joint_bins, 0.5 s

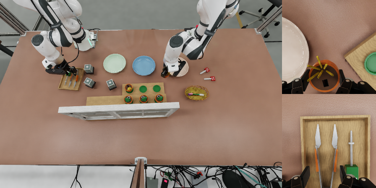R joints 15 -8 -24 -170 -11 167 7, 340 -561 66, 8 -1 -100, -9 -100 0, 62. L joints -17 10 -25 -140 8 146 -102, 351 207 87, -2 2 -100, 81 -59 -3, 60. Camera 823 26 935, -33 -2 -94, 0 100 -2

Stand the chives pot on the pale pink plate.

128 128 128 128 128 128 128 179 123 90 122 80 92 142 99 132
